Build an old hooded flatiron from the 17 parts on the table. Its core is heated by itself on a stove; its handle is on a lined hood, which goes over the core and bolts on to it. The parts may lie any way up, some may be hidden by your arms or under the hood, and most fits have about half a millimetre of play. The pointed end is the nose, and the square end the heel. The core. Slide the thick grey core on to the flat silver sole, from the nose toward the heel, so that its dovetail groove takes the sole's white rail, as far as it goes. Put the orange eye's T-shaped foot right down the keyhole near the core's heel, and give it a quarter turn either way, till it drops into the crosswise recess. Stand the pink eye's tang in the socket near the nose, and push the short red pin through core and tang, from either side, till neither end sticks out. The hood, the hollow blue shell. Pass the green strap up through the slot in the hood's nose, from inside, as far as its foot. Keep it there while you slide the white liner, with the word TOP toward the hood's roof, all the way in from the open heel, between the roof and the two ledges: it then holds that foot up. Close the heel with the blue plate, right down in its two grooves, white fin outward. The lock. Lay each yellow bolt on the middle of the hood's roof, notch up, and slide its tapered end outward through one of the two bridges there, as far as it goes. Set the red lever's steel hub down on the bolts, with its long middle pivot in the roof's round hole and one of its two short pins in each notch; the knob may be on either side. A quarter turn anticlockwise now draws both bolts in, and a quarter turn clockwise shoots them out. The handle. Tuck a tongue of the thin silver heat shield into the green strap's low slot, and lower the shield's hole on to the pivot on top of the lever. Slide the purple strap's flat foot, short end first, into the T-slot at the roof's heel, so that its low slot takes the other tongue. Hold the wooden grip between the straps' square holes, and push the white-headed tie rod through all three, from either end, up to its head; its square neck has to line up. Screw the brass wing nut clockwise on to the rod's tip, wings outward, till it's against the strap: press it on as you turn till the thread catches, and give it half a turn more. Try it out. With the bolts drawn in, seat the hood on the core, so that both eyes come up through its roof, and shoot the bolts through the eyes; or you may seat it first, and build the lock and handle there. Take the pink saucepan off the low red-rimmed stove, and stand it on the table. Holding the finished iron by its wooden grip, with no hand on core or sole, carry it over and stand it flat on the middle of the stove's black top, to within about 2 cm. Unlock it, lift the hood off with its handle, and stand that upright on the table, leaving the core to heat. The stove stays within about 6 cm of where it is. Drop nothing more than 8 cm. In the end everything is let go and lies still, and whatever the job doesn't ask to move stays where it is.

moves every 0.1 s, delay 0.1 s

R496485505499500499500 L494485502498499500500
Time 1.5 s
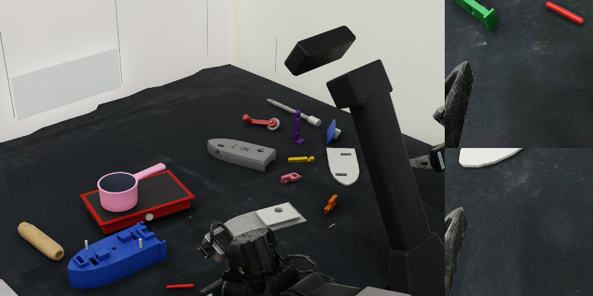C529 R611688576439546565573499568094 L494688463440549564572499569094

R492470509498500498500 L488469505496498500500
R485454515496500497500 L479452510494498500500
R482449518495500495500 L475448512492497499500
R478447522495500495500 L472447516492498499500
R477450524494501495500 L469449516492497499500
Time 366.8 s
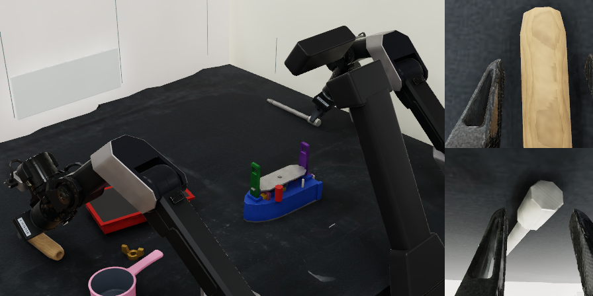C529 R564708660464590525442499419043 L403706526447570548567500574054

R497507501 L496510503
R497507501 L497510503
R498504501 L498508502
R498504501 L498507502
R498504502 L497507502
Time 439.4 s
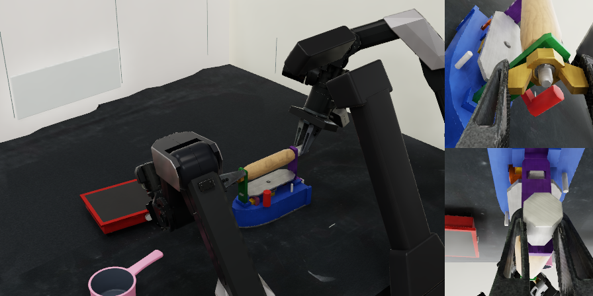C529 R544684570466590472565500424020 L509683543575500566553440440046

L504500502536500533490
L504500502537500533490
L503500501530500527490
L503500501522500520490
L503500500520501518490
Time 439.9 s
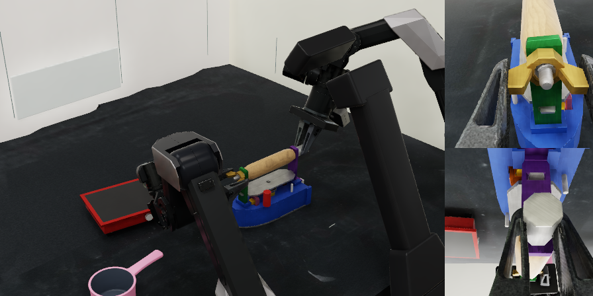C529 R544684570467590472564500423020 L510683544575500566566510425046

L502500500520501518490
L502500501519500518490
L502500501519500518490
L502500500519500517490
L502500501519500518490
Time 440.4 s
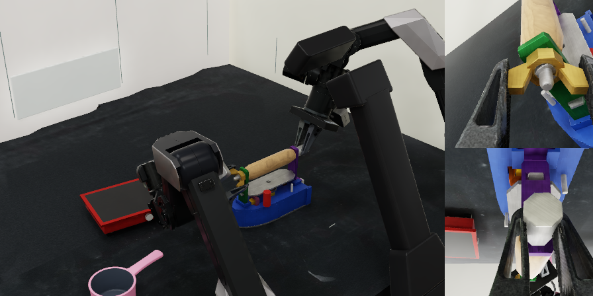C529 R544684570467590472564500424020 L510682544576500565552561440046

L502500500520500518490
L501500501520500518490
L502500500520500518490
L502500500519500518490
L502500501519500518490
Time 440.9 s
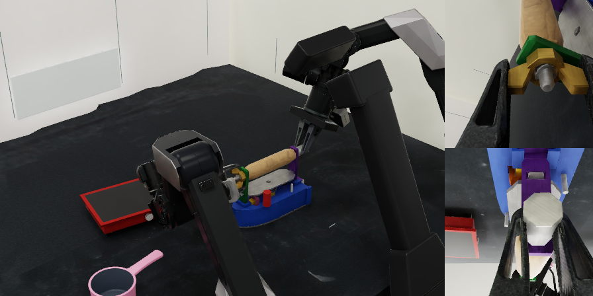C529 R544684570467590472565500424020 L510682543576500565525593471046

L501500501519500518490
L501500501520499518490
L501500501520499518490
L501501501520500518490
L502501501520500518490
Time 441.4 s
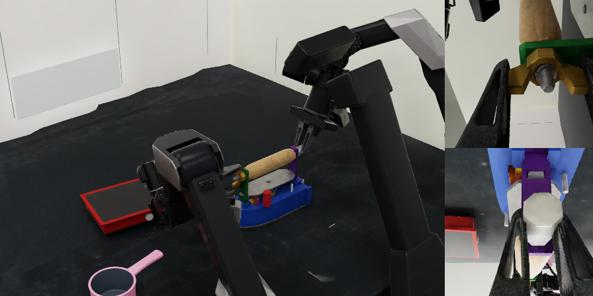C529 R544684570466590472565500424020 L511682543576500565496600505046

L501500501520500518490
L501500501520500519490
L501500501511500510490
L500499501502499502490
L500499500
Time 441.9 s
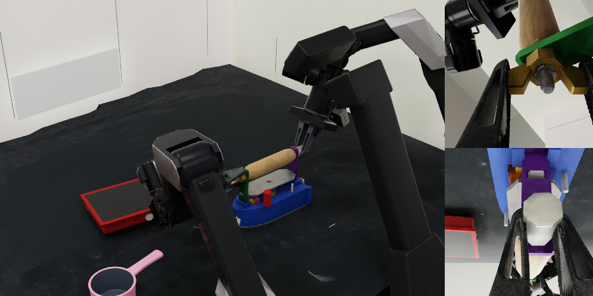C529 R544684570466590472565500424020 L511682543576500565472590533046

hold
hold
hold
hold
hold
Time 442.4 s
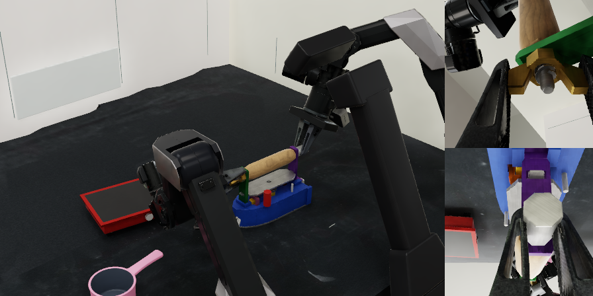C529 R544684570466590472565500424020 L511682543576500565471590533046

hold
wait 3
L500500500500501499514
L500500500500501499511
L500500499500501499508
hold
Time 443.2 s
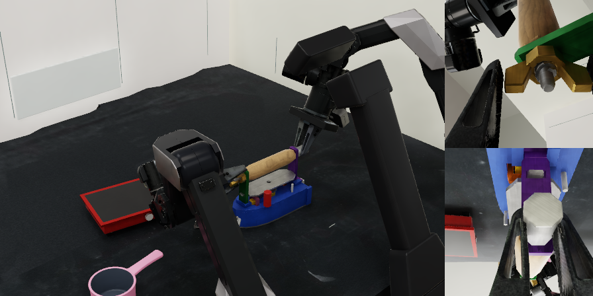C529 R544684570466590471565500424020 L511682543575500566471590533056

hold
hold
L500500500483500485500
L500500500466500470500
L499500500463500466500
L499500500463500466500
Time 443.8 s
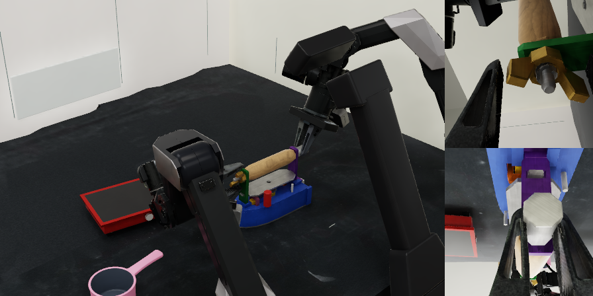C529 R544684570466590471565500424020 L511681543576500566505600494056

L500501499463500466500
L501502499462500465500
L501503499462500465500
L501503499462500465500
L501504499462500465500
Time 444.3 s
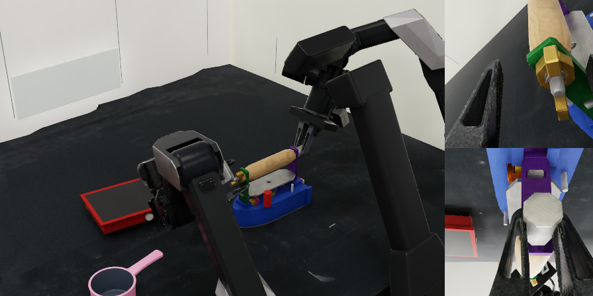C529 R544684570466590471565500424020 L510681544575499566558549435056

L500504500462500466500
L500504500461500466500
L500503500461500465500
L500501500462500465500
L500502500462500466500
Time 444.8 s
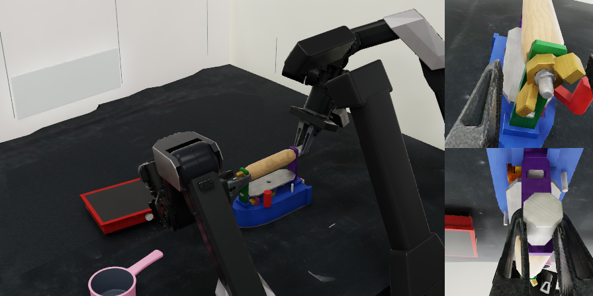C529 R544684570466590471565500424020 L510682544575499566561463430056

L500502500462500466500
L499501500461500466500
L499501500479500481500
L499500501495499496500
L500500500500499500474
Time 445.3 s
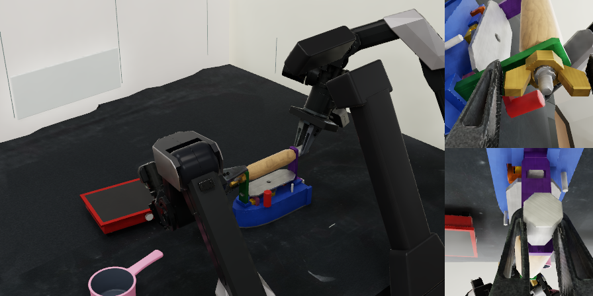C529 R544684570466590471565500424020 L510683544575500566529410467056

L500501500500500500474
L500501499500500500484
L500501499500500500484
L500500500500500500484
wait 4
L500500500509500509490
L501500501519500518490
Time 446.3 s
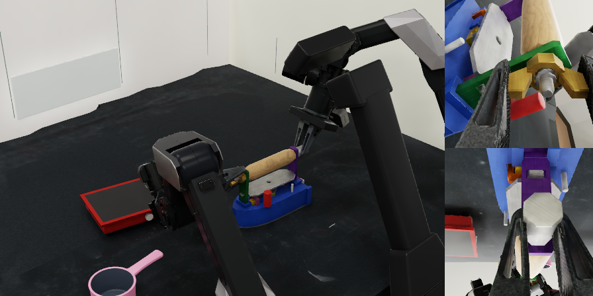C529 R544684570466590471565500424020 L510683544575500566531412465046

L500500500500500500490
L500500500500500500490
L500500500504500504490
L500500500503500503490
hold
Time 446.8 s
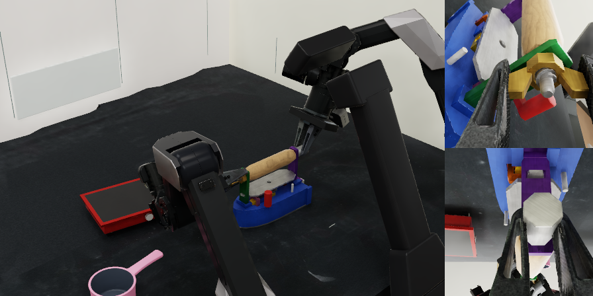C529 R544684570467590471565500424020 L511683543575500566538418457046

hold
R500500500500500499514 L500501501501500501520
R500500500500500499512 L500501501501500501520
R499500500500499500508 L500500500500500500514
hold
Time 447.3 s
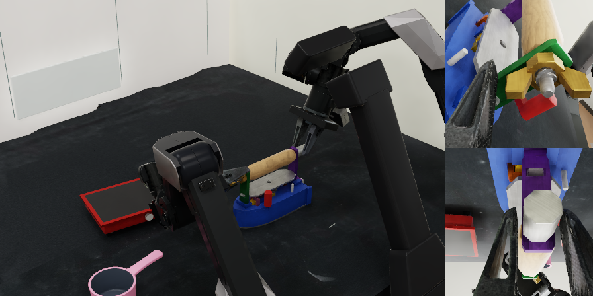C529 R544683570467590471565500424031 L511683543575500566539419456064

hold
hold
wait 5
R505489505 L488500491
R510478509 L477500481
R507479509 L478499483
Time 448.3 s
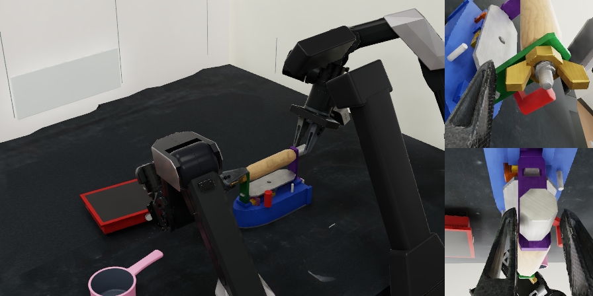C529 R546681571469590470566498425031 L507684540576500565538419456064

R513481515 L485497487498494499500
R521484521 L488497487495491497500
R524484524 L488500486495491497500
R524485525 L491499489495491496487
R526487526 L493499492494489496487
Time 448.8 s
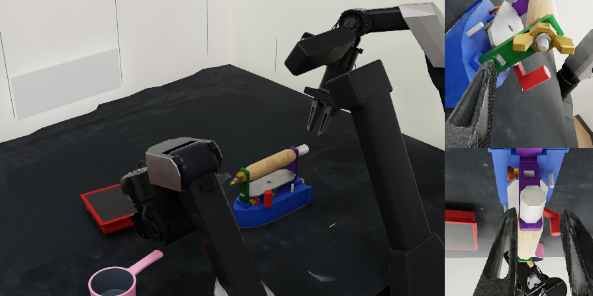C529 R554674578468590470567499426031 L500683535568501573538414466062

R525490526 L495499492494490496493
R514493515 L499497494493489495500
R505496506 L501497497492486494500
R501498500 L505496499492486493500
L509496502492486493500
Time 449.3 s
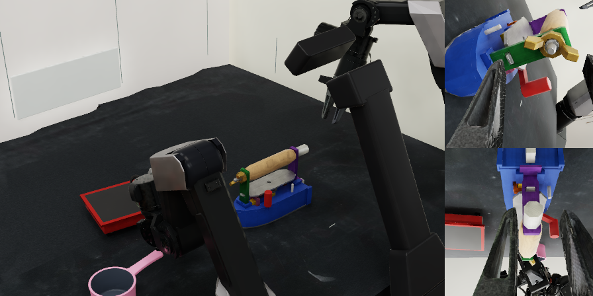C529 R561672585468590471565499424031 L498684533548508587534406490052

L510496503491486492500
L511496503491487492500
L511496503491487493500
L511496504491486493500
L511494504492486492500
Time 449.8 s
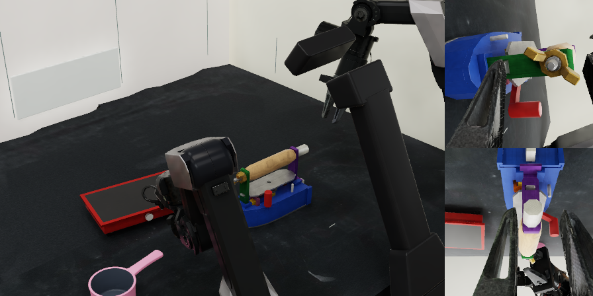C529 R561671585467590471565500424031 L502684536525520595521403515052

L511494504492487492500
L511495504492487493500
L510494505492486493500
L510493506493486493500
L510493507492487492500
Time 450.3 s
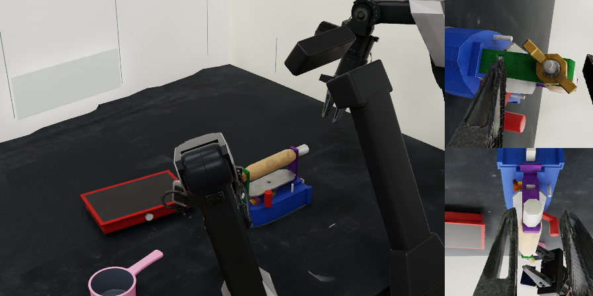C529 R561671585467590471565500424031 L507684537502535594501406535052

L510495507492487492500
L510495508492486493500
L514496511492486493500
L517496513491487492500
L521499517491488492500
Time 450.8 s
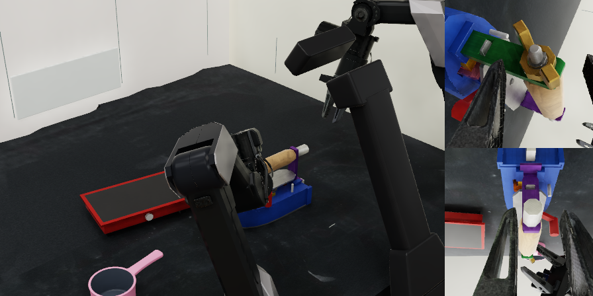C529 R561671585467590471565500424031 L512682540484551585477415547052

L522499519492489494500
L518501516494493496500
L516502513495496497500
L512502511496495498500
L512501511497496498500
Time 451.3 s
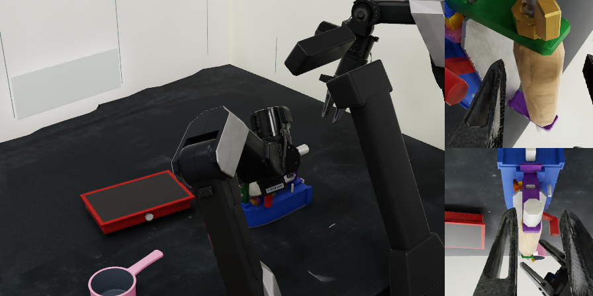C529 R561671585467590471565500424031 L519681546476560577464421550052

L511502509497497498500
L509501507497498499500
L508501506498498499500
L507501506498498499500
L507501506498498499500
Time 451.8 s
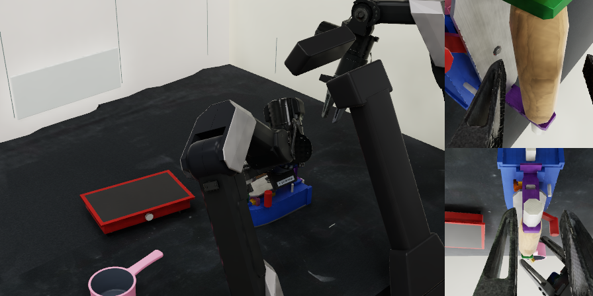C529 R561671585467590471565500424031 L523681549474563573459424551052

L506501505498498499500
L504501503
L503501502
hold
hold
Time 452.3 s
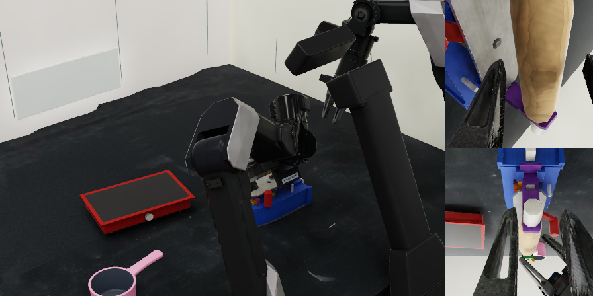C529 R561671585467590471565500424031 L525681551473565571457426552052

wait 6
L505501506
L510502511
L512504513
L508505508500500500500
L502505507
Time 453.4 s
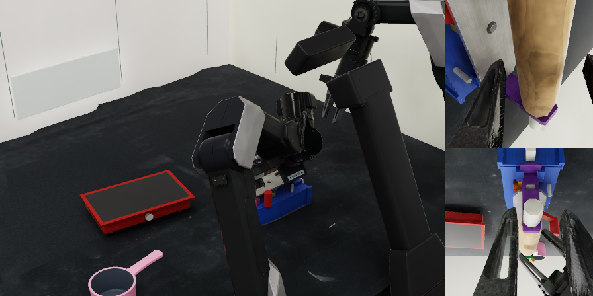C529 R561671585467590471565500424031 L528682555473565571457426552052

L499505507
L499505508
L498506508
L498505507
L498504506
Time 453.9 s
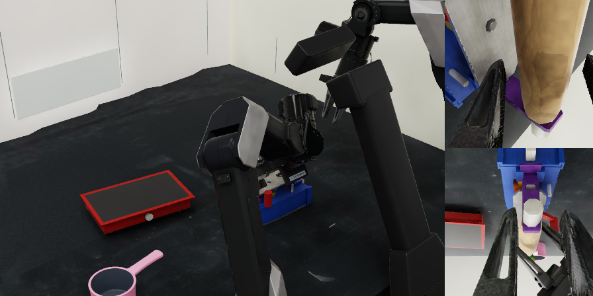C529 R561671585467590471565500424031 L529684557473565571457426551052

L498505506
L498504504500500500462
L498502502500500500462
L499500501501500500476
L499500501501500500483
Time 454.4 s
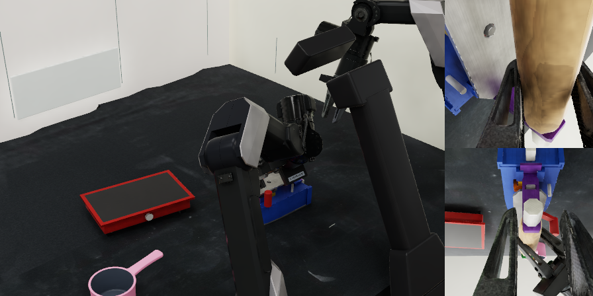C529 R561671585467590471565500424031 L528685559473565571457426551032

L498500501501500500483
L498499501501500499483
L498499501
hold
hold
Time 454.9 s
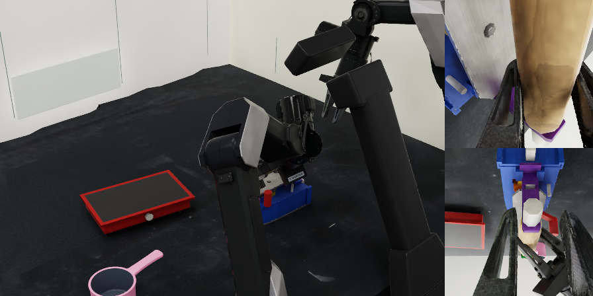C529 R561671585467590471565500424031 L528685559473565572457426551032

hold
L499492500
L499485500
L497480499
L494475499
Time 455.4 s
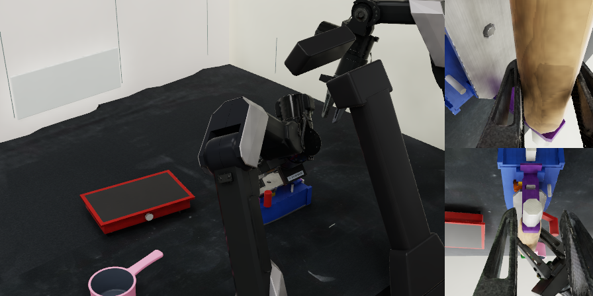C529 R561671585467590471565500424031 L528685559474567570457427553032

L489471499
L485467499504498500490
L487468501506497499490
L490469504507497499490
L492471504507497499490
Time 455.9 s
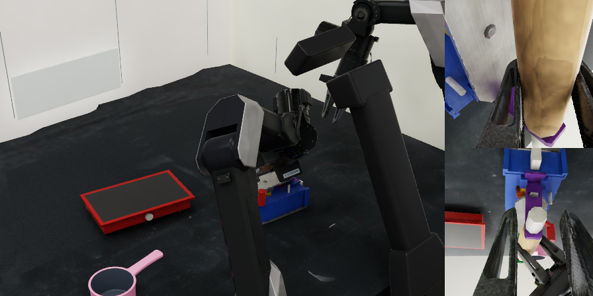C529 R561671585467590471565500424031 L526684557474569567459429558032

L493471504508497498490
L493472504508496498490
L493472505508496498490
L494474505507497498490
L497481504506498498490
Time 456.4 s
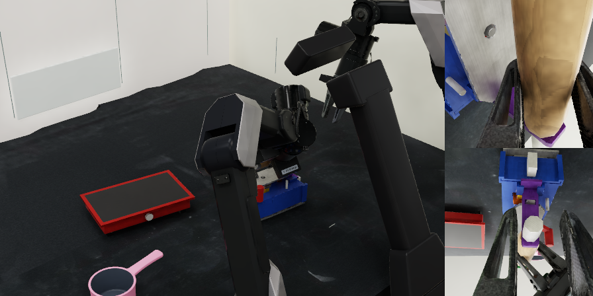C529 R561671585467590471565500424031 L524679558473567569458427554032

L499492501503499499490
hold
L502502499
L502502499
L501501500
hold
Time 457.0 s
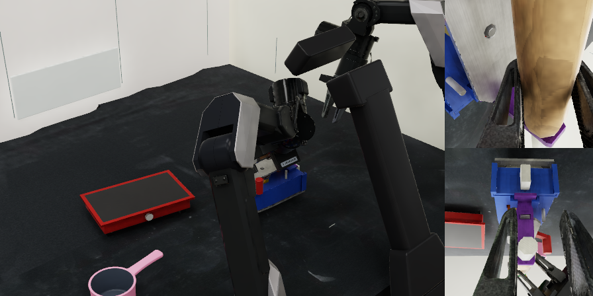C529 R561671585467590471565500424031 L524677558473565571456426551032

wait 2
L487495499499501500490
L473490497
L460483496500500501490
L455476497502499501490
L465478498503499499490
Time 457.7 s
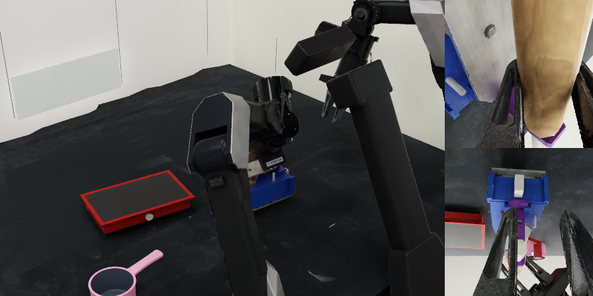C529 R561671585467590471565500424031 L513675557474568569460428556032

L468482497503500499490
L466486497501502500490
L468488497
L464484496
L464482497502500499490
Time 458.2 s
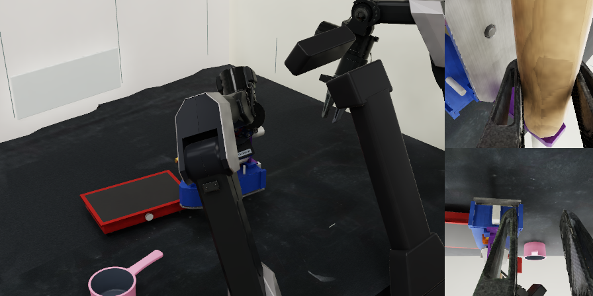C529 R561671585467590471565500424031 L501671556475568569461428557032

L468484497
L465486498502499501490
L463487499502501501490
L468489499
L466491500502500501490
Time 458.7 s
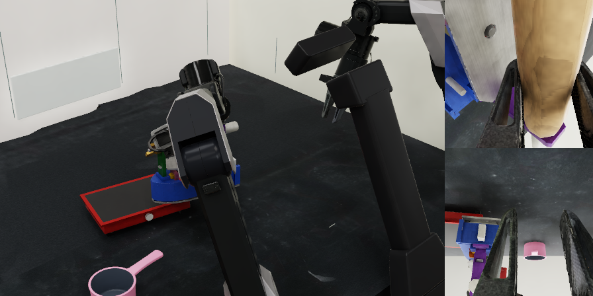C529 R561671585467590471565500424031 L484668555476569568462429559032

L464493501
L468495502501500500490
L466496502501500501490
L469496502
L469496502502501501490
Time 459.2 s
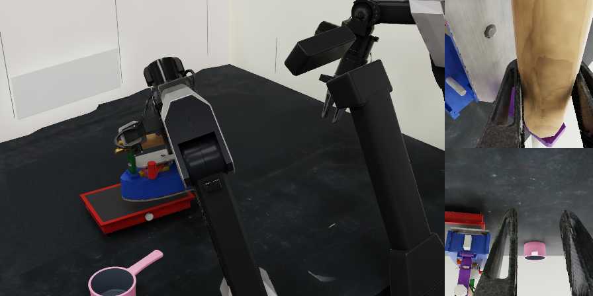C529 R561671585467590471565500424031 L470667555480570569464429561032

L478495501
L484497502
L487499502
L485501502
L485500501
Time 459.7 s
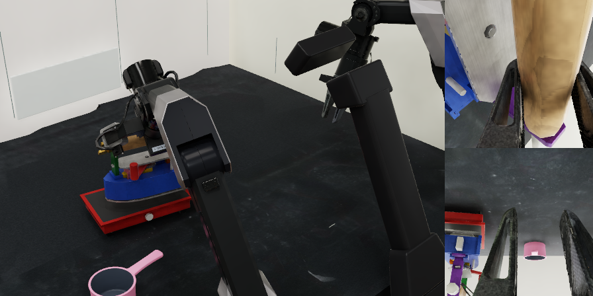C529 R561671585467590471565500424031 L462670555479570568465430562032

L488497501502500501490
L490495502
L490495501
L489496501
L490496501
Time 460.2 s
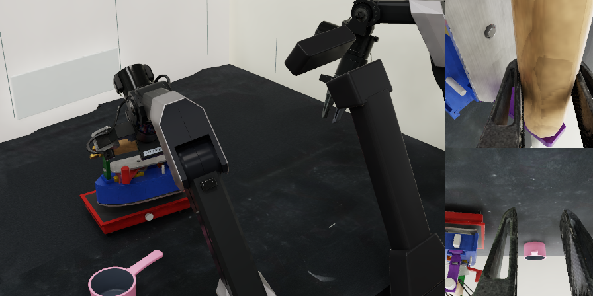C529 R561671585467590471565500424031 L459672555479571568465430562032

L493494501
L495492501503501501490
L496491501503501501490
L496491501
L496491500
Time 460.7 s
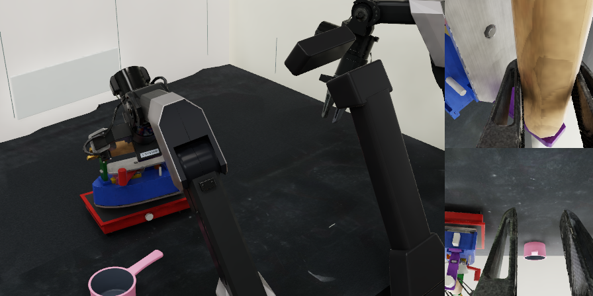C529 R561671585467590471565500424031 L458672556480571568465430562032

L496492500
L497493500
L498494500
L499495501
L499495500
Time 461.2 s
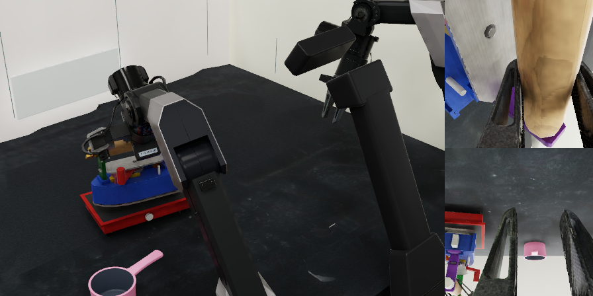C529 R561671585467590471565500424031 L457671556480570569465429562032

L499496500
L499497500
hold
hold
hold
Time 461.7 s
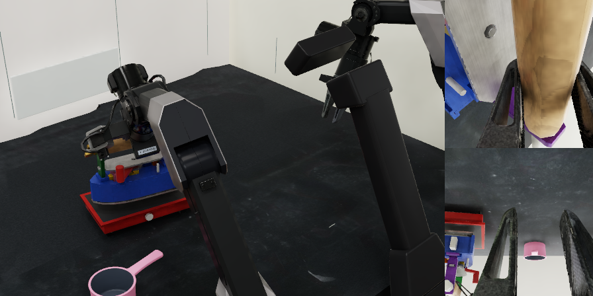C529 R561671585467590471565500424031 L457670556479569569466428561032

hold
L502504502
L505506505
L505507504
L504509502
L502510501
L501510500
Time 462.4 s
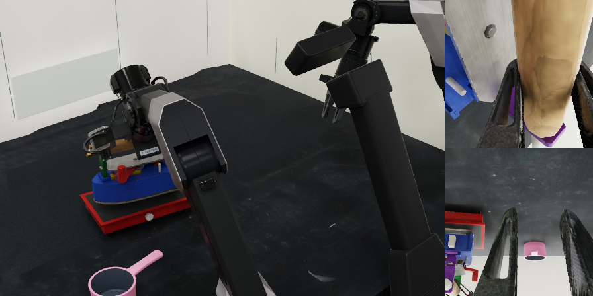C529 R561671585467590471565500424031 L457671557479568570466428560032

L500511500
L500511499
L501510499
L501509499
L501511499
